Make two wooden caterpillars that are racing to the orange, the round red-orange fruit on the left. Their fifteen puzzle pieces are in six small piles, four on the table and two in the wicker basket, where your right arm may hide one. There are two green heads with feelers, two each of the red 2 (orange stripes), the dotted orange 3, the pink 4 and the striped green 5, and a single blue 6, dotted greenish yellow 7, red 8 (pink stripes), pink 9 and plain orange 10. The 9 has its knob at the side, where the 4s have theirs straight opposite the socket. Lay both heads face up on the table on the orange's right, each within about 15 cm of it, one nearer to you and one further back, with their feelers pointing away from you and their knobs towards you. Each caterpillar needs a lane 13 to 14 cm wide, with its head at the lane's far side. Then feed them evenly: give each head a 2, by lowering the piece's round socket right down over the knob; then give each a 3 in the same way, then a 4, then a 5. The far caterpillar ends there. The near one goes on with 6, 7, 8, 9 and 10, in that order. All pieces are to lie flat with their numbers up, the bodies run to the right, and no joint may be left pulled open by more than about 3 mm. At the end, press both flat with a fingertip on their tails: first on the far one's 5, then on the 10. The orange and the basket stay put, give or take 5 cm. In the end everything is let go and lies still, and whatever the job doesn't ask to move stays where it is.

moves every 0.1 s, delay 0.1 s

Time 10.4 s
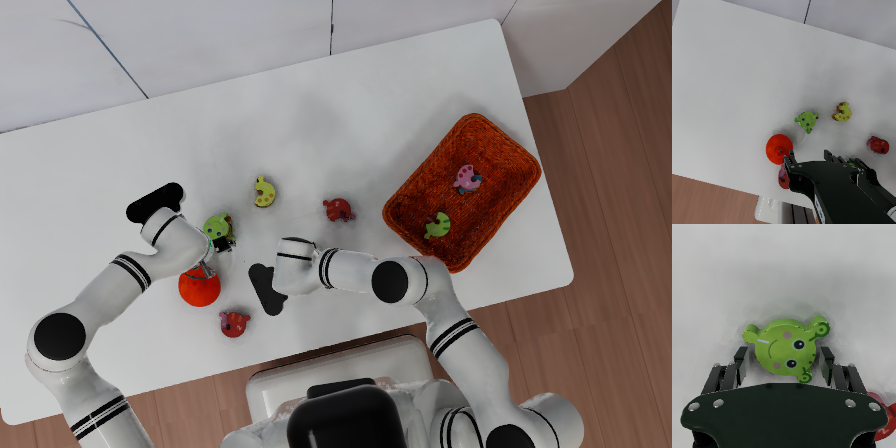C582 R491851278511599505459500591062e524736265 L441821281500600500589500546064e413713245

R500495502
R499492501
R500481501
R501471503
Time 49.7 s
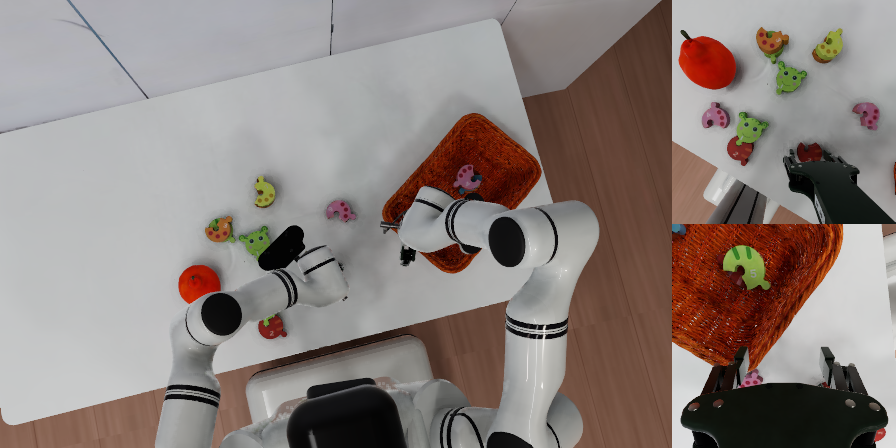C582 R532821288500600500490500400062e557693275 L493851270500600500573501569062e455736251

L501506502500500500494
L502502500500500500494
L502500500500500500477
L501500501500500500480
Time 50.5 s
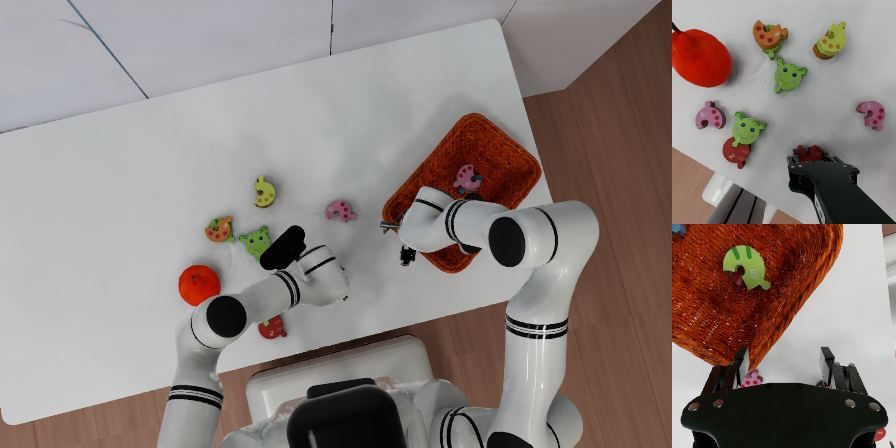C582 R532821288500600500490500400062e557693275 L493852270500600500573501569049e456737250

hold
hold
hold
L500494500
L500488500
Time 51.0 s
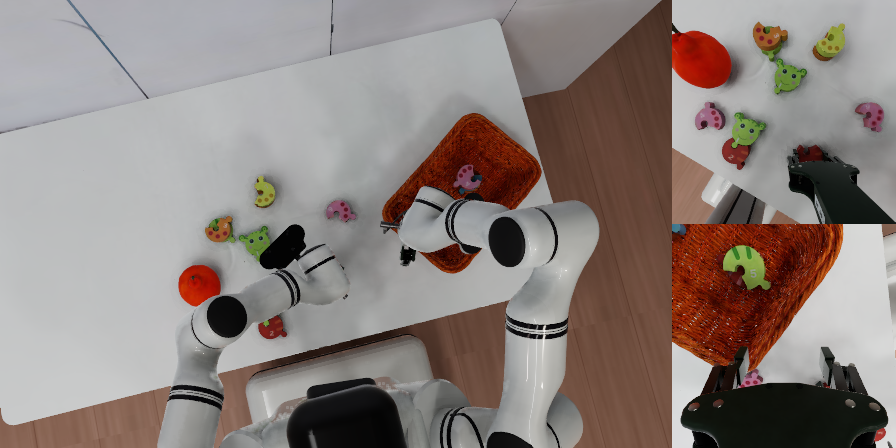C582 R532821288500600500490500400062e557693275 L494851270500600499573501568049e455736250

L490483505501502500490
L480481509501505500490
L465485516501511501490
L456490518501517501490
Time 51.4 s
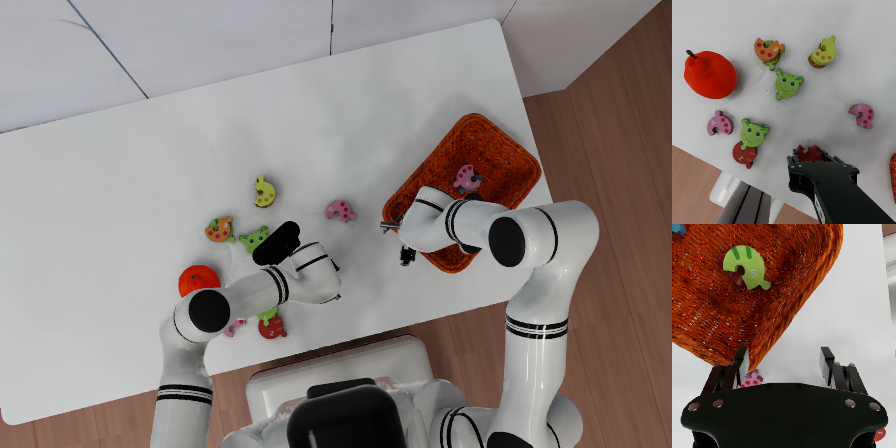C582 R532821288500600500490500400062e557693275 L487845272500600500581500559049e448732252

L451495517501519501490
L449497517501519500490
L455503516501515500490
L460508514501510500490
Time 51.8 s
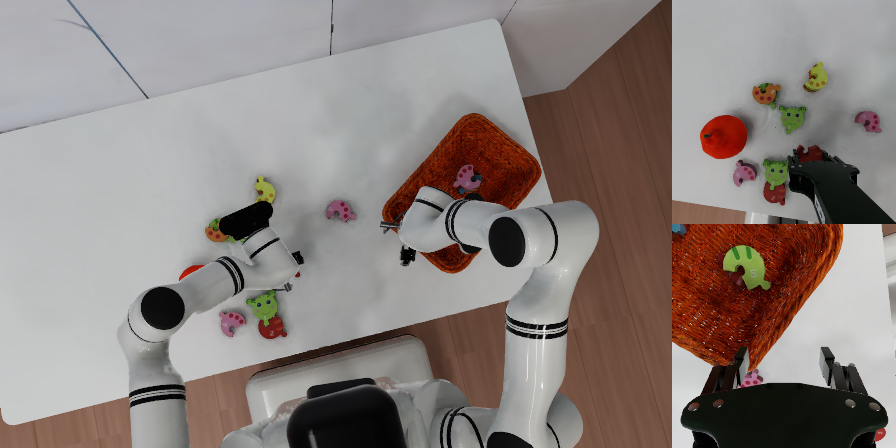C582 R532821288500600500490500400062e557693275 L468844278499600501594501533049e436730252

L477512508500505500490
L489514504
L500509499
L501503498
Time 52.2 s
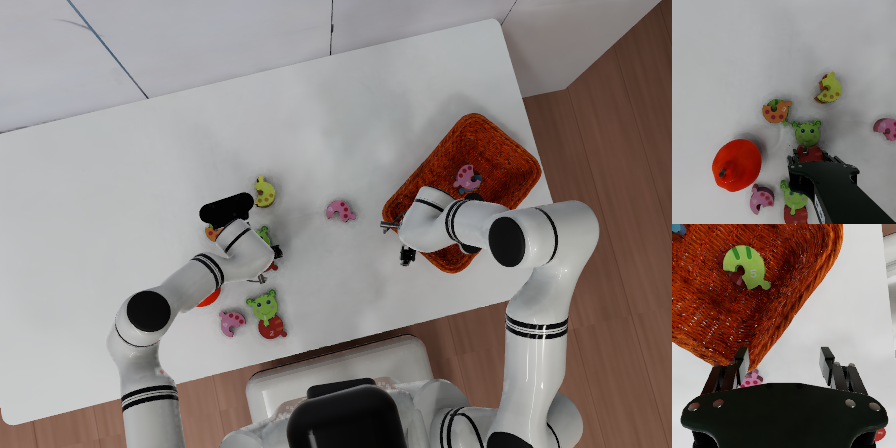C582 R532821288500600500490500400062e557693275 L462848280499600500596501528049e432732250

hold
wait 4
L499501499
hold
L499501500
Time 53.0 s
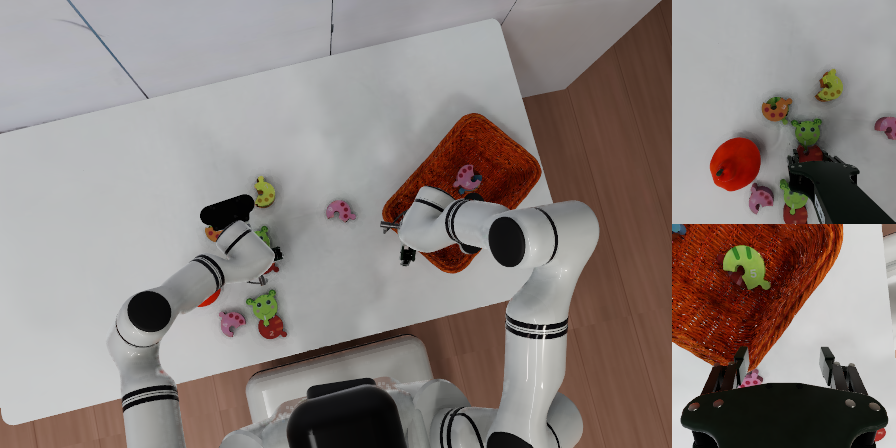C582 R532821288500600500490500400062e557693275 L462848280500600500596500529049e432733250

L499501501
L499502501
L500502501
L501502500
L501502500
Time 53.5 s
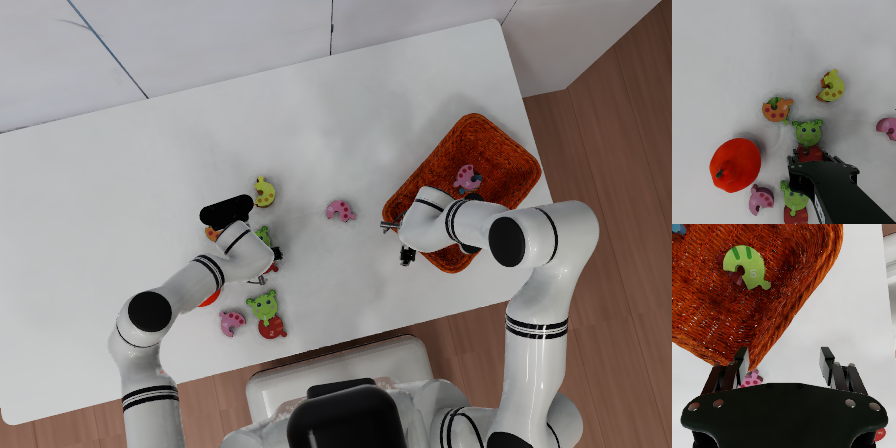C582 R532821288500600500490500400062e557693275 L462849280499600501596500529049e433733250

L500502500
L500502500
L500502500
hold
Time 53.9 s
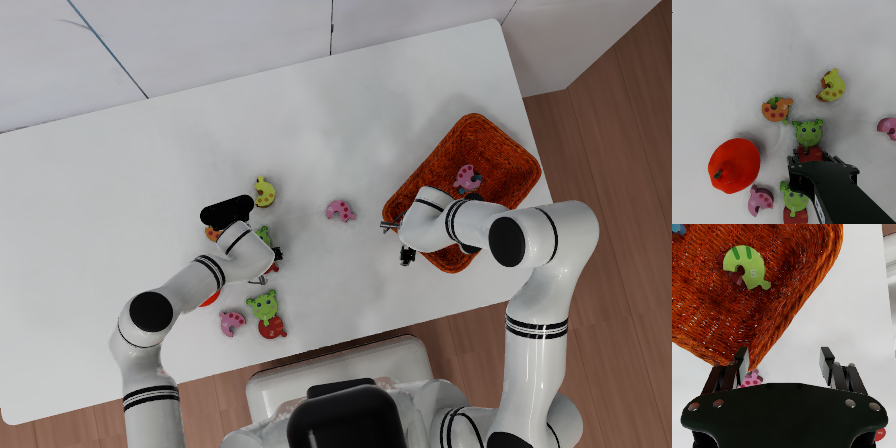C582 R532821288500600500490500400062e557693275 L462850280500600500596500529049e433734250

hold
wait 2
L500502500
L500504500
L500505499
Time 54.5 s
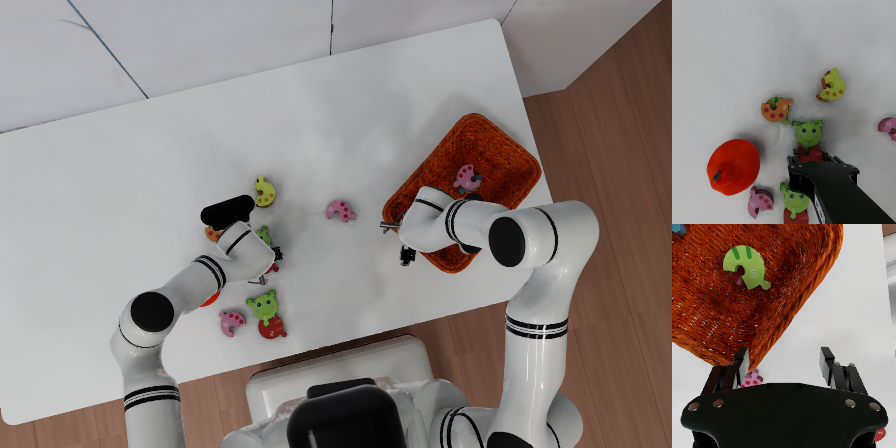C582 R532821288500600500490500400062e557693275 L462850280499600501596500529049e433735250

L500504499
L500503500
L500503500
L501502500500500500514
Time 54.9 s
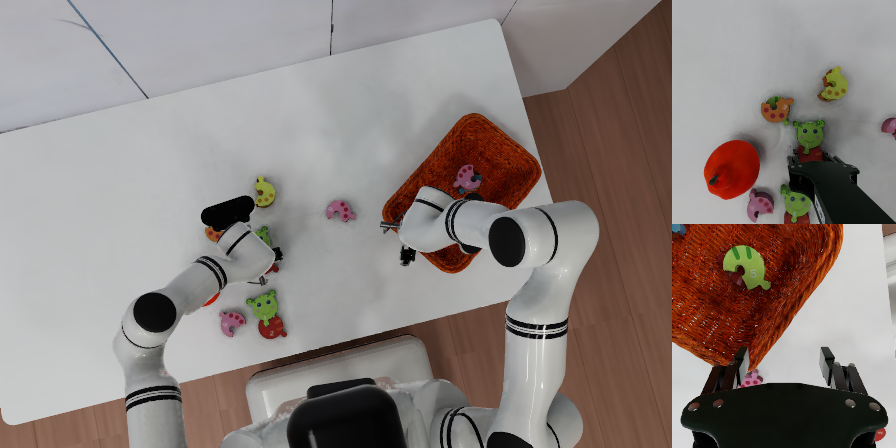C582 R532821288500600500490500400062e557693275 L462852280499600501596500529049e434736249

L501501500500500500506
hold
hold
hold
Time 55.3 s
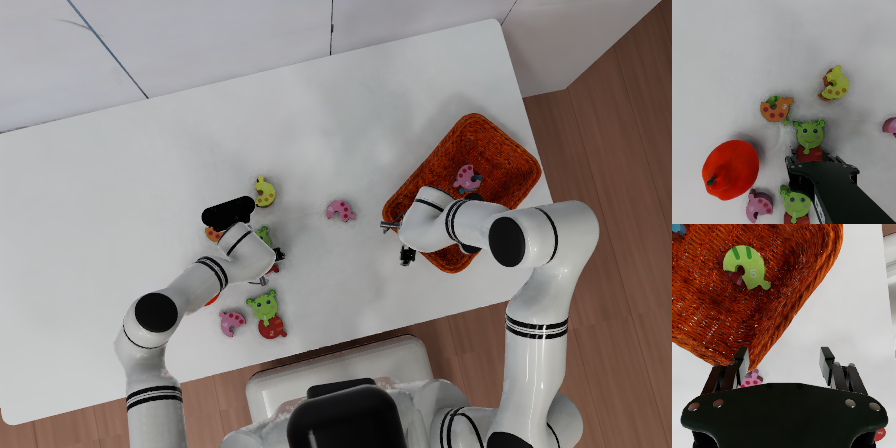C582 R532821288500600500490500400062e557693275 L462852280499600501596501529055e434736249

hold
L500498501
L500497501
L500495501
L499493501
L499490501
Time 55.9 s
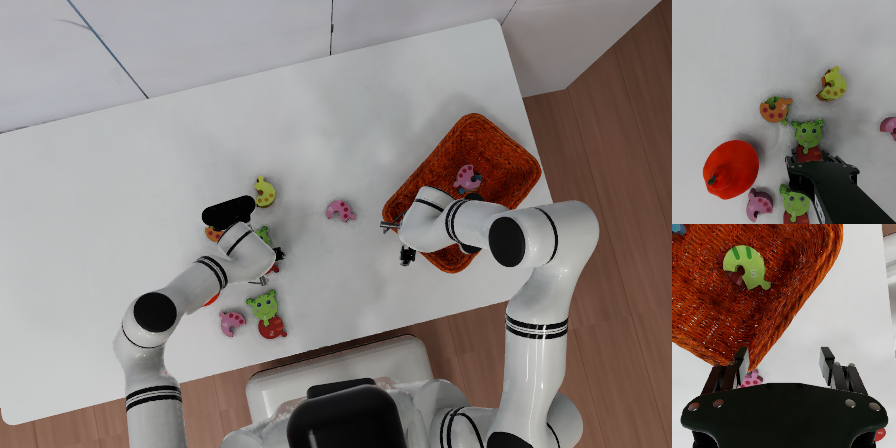C582 R532821288500600500490500400062e557693275 L462851280499600501596500528055e433735250

L499488501
L494481505
L488475509501501500500
L472477518504504501500
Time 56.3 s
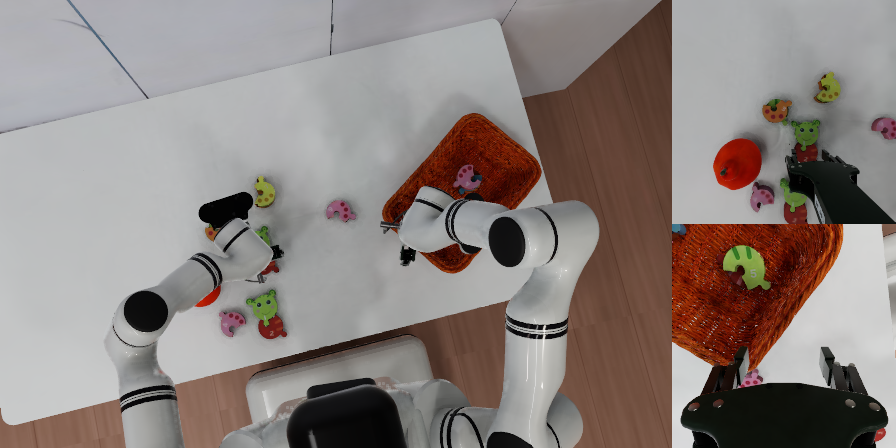C582 R532821288500600500490500400062e557693275 L461844282500600501596500527055e430730250

L459482525506507502500
L453488529507507502508
L455492529507507501508
L468500520504503501505
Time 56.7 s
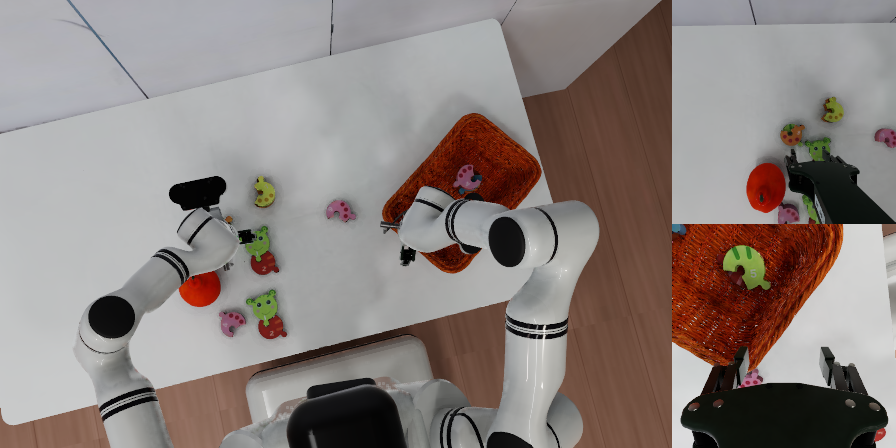C582 R532821288500600500490500400062e557693275 L444838293498599511599500514062e422727248

L481506511
L497506503
L501503499
L502500498
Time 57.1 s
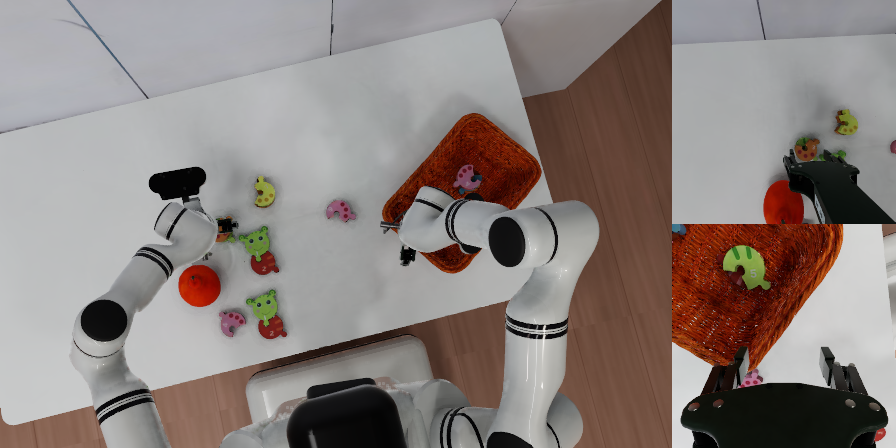C582 R532821288500600500490500400062e557693275 L439840296498599512599501514062e420728247

hold
hold
hold
L500506499
L500513498
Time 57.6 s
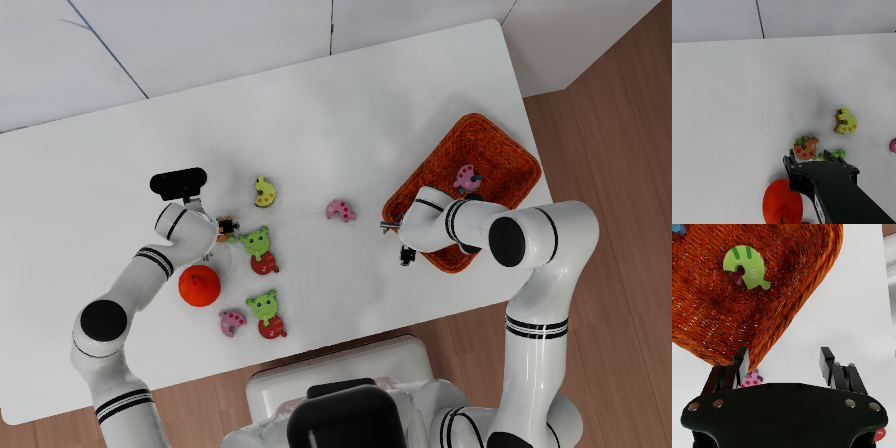C582 R532821288500600500490500400062e557693275 L439840296498599512599500515062e421729247

L501517498
L501518499
L501515500
L502511501
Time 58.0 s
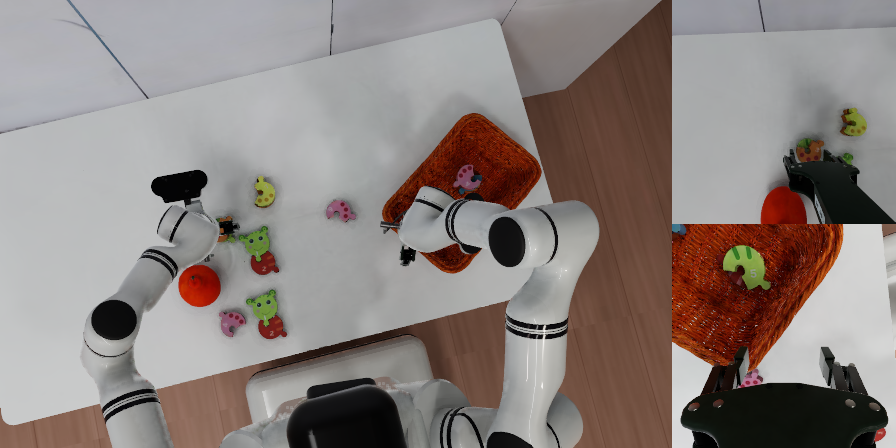C582 R532821288500600500490500400062e557693275 L438847296498599512599501515062e423733247

L503506501500501500495
L503503499500501500495
L501501499500501500477
L500501500500500500480
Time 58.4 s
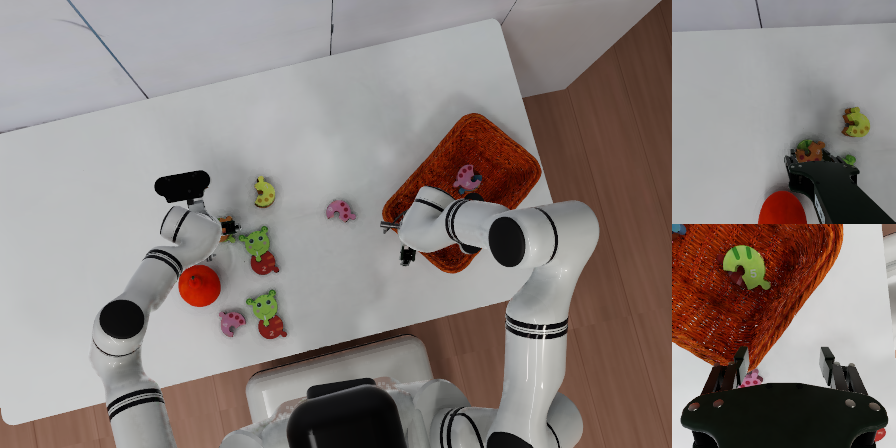C582 R532821288500600500490500400062e557693275 L439848297498599512599500514050e424735247

L500501500500500500488
L500501499500501500488
L501500499500501500488
hold
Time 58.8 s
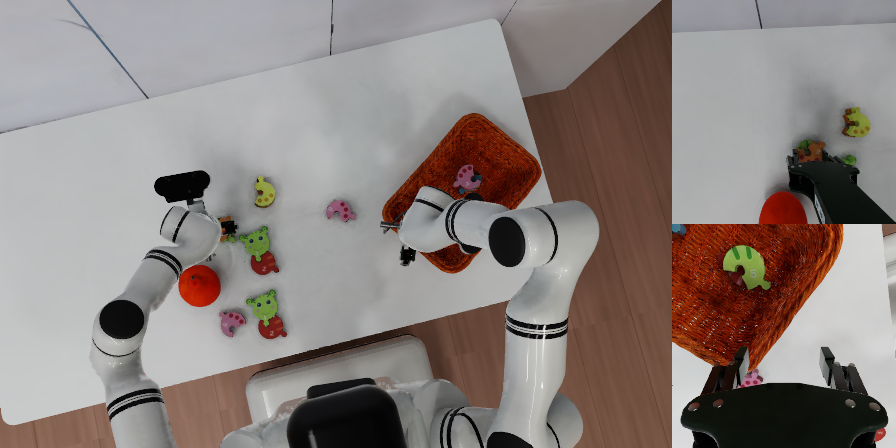C582 R532821288500600500490500400062e557693275 L439848297498599512599500514050e424735247

hold
hold
L500493500
L500486500
L508482496500497500490
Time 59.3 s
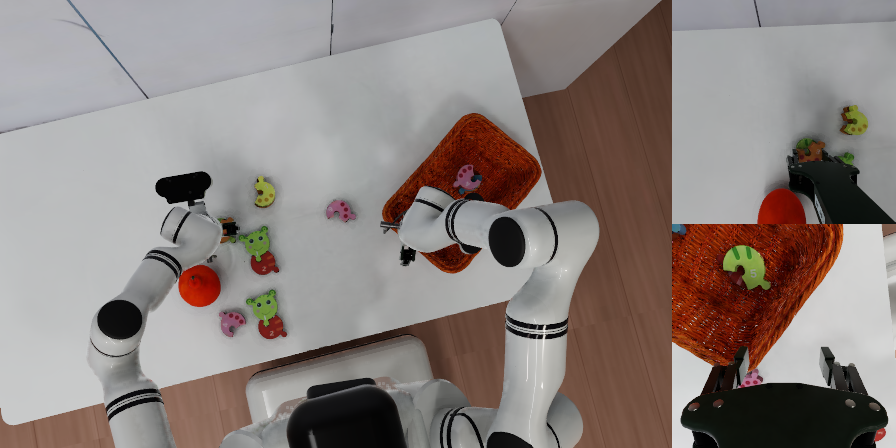C582 R532821288500600500490500400062e557693275 L440846296499599511599500514050e423733247

L517482489500494500490
L528488482500487500490
L534493479500480501490
L541497477500480501490
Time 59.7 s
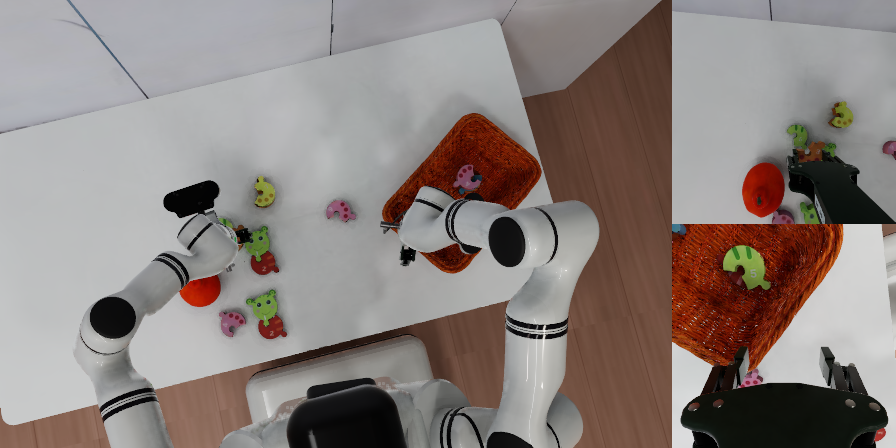C582 R532821288500600500490500400062e557693275 L451842288497599510593500537050e425728249

L544500475500480500490
L541506476500484500490
L537510477500488501490
L523513485500494501490
